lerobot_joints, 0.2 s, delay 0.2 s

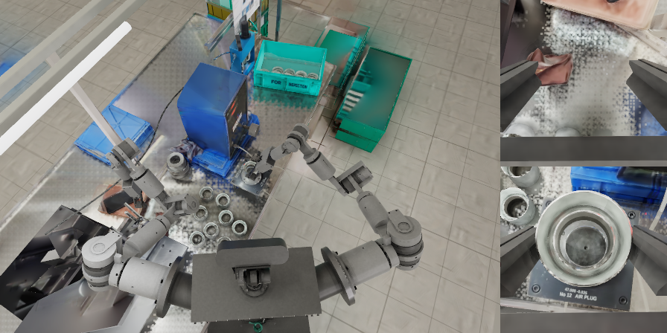R joints 154 -82 -114 -77 49 98 -12, 488 -13 160, 19 45 -87, 92 -39 0, 69. L joints 25 107 -132 -103 63 139 -45, 388 476 138, -3 -1 -100, 100 -1 -2, 74. Camera -142 -1 1390, 46 -1 -89, -6 -100 -2
{"right_j1.pos": 154.3, "right_j2.pos": -82.4, "right_j3.pos": -113.8, "right_j4.pos": -77.5, "right_j5.pos": 49.1, "right_j6.pos": 98.1, "right_j7.pos": -11.8, "right_grip.pos": 93, "left_j1.pos": 24.8, "left_j2.pos": 107.1, "left_j3.pos": -131.9, "left_j4.pos": -103.0, "left_j5.pos": 62.5, "left_j6.pos": 139.4, "left_j7.pos": -44.9, "left_grip.pos": 100}

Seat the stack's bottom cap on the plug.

{"right_j1.pos": 151.4, "right_j2.pos": -83.7, "right_j3.pos": -111.7, "right_j4.pos": -77.2, "right_j5.pos": 45.9, "right_j6.pos": 97.4, "right_j7.pos": -14.5, "right_grip.pos": 85, "left_j1.pos": 24.8, "left_j2.pos": 107.1, "left_j3.pos": -131.9, "left_j4.pos": -103.0, "left_j5.pos": 62.5, "left_j6.pos": 139.4, "left_j7.pos": -44.9, "left_grip.pos": 100}
